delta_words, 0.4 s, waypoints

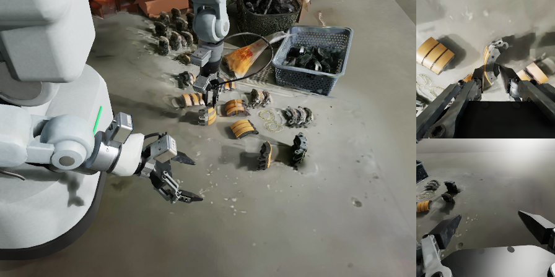R -20 669 559, 81 57 14, 17 1 -99, 101. L 7 840 1037, 0 100 0, -88 0 47, 27. Camera 906, 0 69 72, 100 0 0

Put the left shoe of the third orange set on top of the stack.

L right 1 down 9 near 3 tipaway 0 open 23
